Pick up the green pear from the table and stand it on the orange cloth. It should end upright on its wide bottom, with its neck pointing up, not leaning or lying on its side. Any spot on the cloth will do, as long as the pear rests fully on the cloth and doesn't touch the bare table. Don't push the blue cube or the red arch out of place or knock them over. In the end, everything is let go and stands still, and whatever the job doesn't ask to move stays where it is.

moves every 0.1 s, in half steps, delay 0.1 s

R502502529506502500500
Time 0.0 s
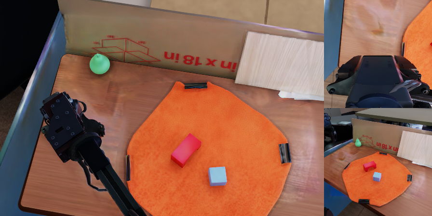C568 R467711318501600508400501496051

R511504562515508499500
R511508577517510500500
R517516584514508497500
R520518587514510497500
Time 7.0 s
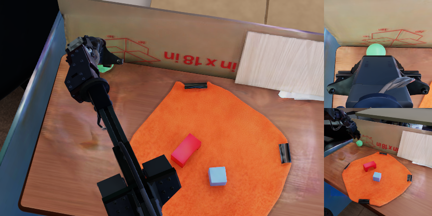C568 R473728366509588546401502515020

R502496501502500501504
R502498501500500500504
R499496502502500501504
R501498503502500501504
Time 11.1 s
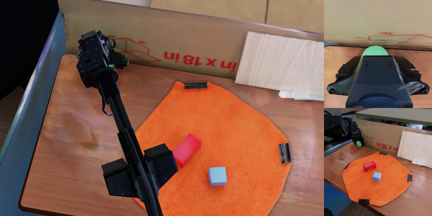C568 R474741370503596528401500511050

hold
R500500500500500500494
R498500499500498500494
R500500500500500500488
R500498500500500500488
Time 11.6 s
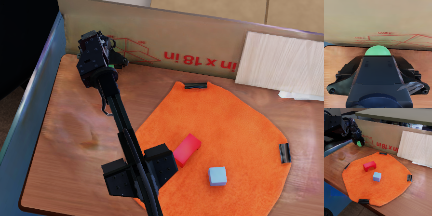C568 R474741370503596528401500511043

R500500500500500500488
R500500500500500500488
R500500500500500500488
R500500500500500500494
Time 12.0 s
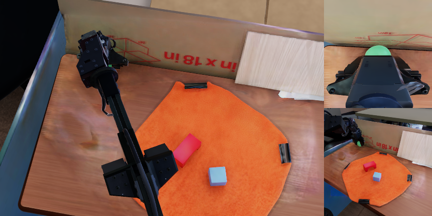C568 R474741370503596528401500511037

R500500500500500500494
R501480498500500500494
R500460494500500500504
R501438485
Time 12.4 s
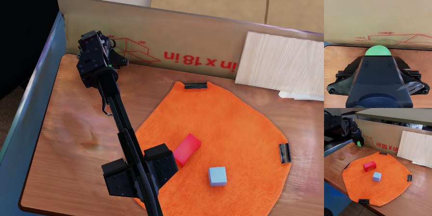C568 R474741369503596528401500512037

R502420484
R503418480
R507434475
R503462482
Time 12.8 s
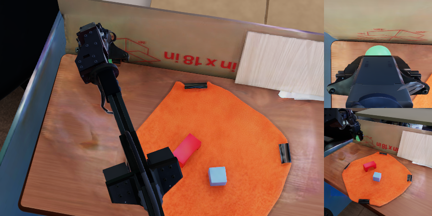C568 R475729366504596528401500512037

R501480492
R498490495
R497492497
R499492497
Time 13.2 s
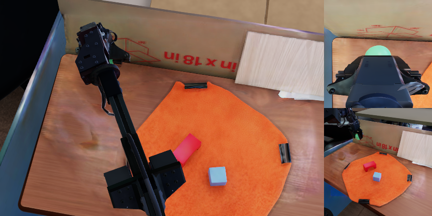C568 R476726365504596528401500512037

R499492497
R498492499
R498494499
hold
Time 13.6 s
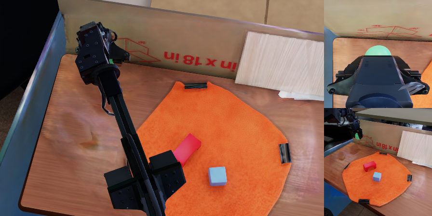C568 R476726365503596528401500512037

hold
hold
R525492484493496497500
R553488469484494496500
R548488475486498497500
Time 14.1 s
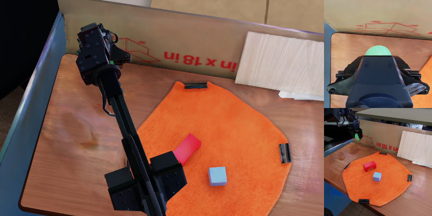C568 R478725362504597524400502508037

R555490478487500495500
R562496468481496495500
R563496464478496496500
R570494467481496495500
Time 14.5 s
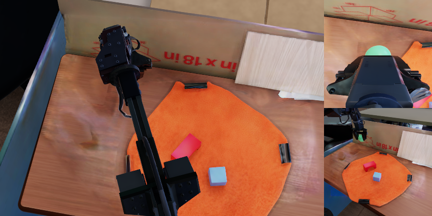C568 R488723356506599512400506503037

R571496465481496495500
R569498464479498494500
R567498464479496494500
R570500462479496494500
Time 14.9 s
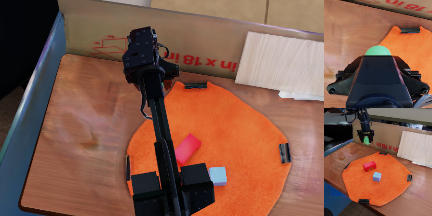C568 R500723349510600499400510498037

R569502464479496492500
R571502465479496492500
R572506463479494492500
R572506463479496492500
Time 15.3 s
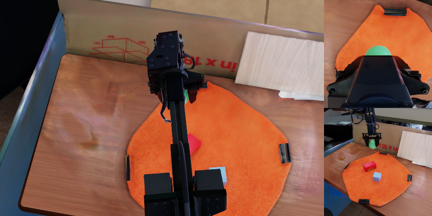C568 R511723342512598484401511491037

R573508461479496492500
R573512461479496492500
R570514462478496490500
R567522464478494491500
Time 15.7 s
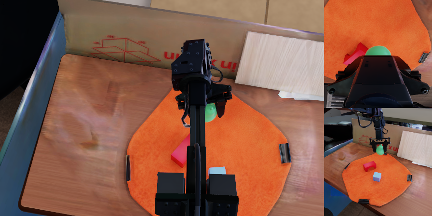C568 R524724335517594471402512483037

R565530465476494491500
R558532466478496491500
R536524478485500494500
R523530485484498496500
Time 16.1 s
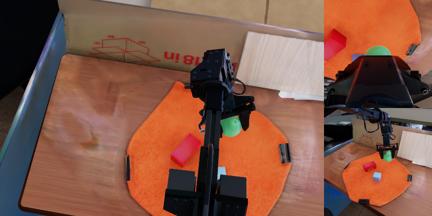C568 R536728328524589460404515477037

R521536489481494493500
R520538488481494493500
R517532489482496495500
R516524491486498497500
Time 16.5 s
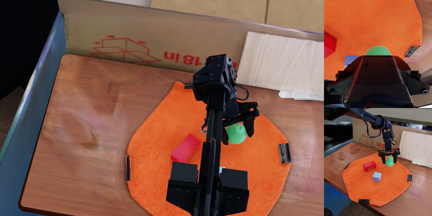C568 R539733327527584453405515472037

R513522494493500497500
R510522495495500496500
R510522497
R509524499
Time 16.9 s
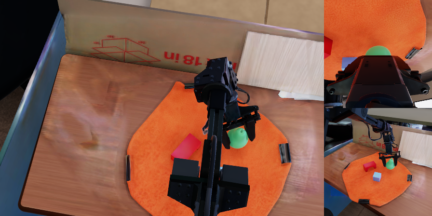C568 R540735326528582449405514471037

R508522497
R508518497
R508512497
R508510497
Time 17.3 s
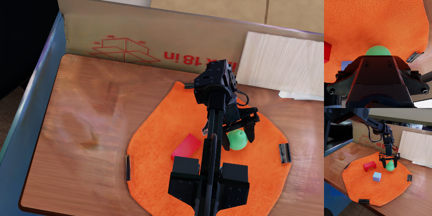C568 R540737326528581449406514470037

R507508498
R507508498
R507508498
R505506498
R504506500
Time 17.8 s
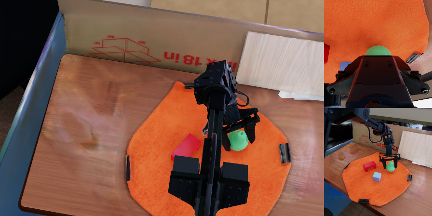C568 R540738325529581449406514469037

R503502499
hold
hold
hold
R500500500500500500514
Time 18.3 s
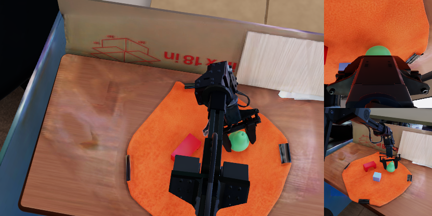C568 R541739325529580448406515470037

R500500500500500500514
R500500500500500500509
hold
hold
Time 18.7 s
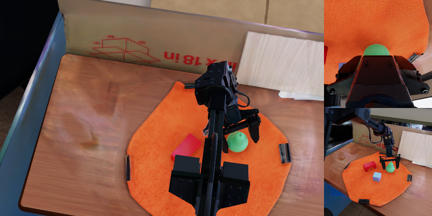C568 R541739325529580448406515470050

hold
R500474500
R499450502
R499422504
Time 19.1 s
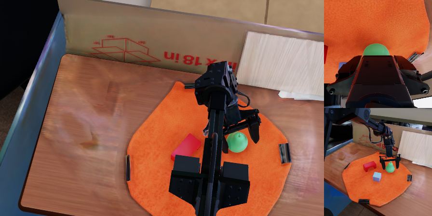C568 R541738325529579447406514470050

R498400510
R495406513506498500500
R495420513
R495454509
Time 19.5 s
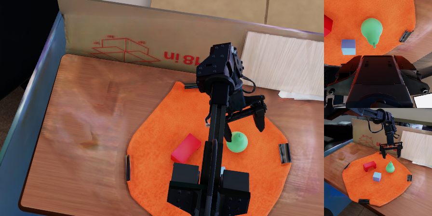C568 R541722326529579446405515471050

R496480505
R495492502
R495492502
R496492500
R497492501
R497494501
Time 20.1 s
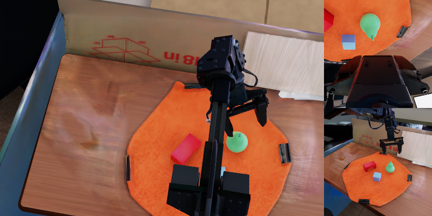C568 R541718326529580447405515471050

R497494501
R499496502
hold
hold
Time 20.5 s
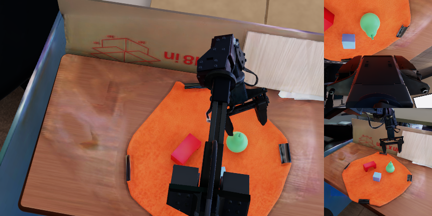C568 R541718327529580448405515471050

hold
hold
hold
hold
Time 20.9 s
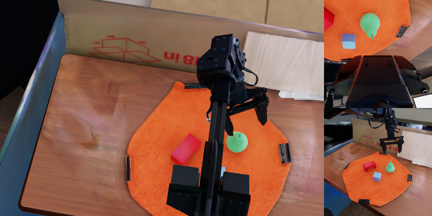C568 R541718327529580448405515471050

hold
hold
hold
hold
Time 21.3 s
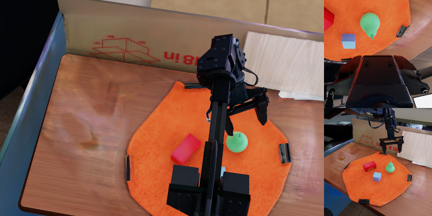C568 R541718327529580448405515471050

hold
hold
hold
hold
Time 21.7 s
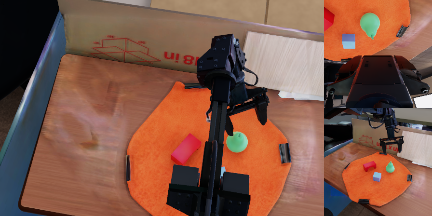C568 R541717327529580448405515471050

done
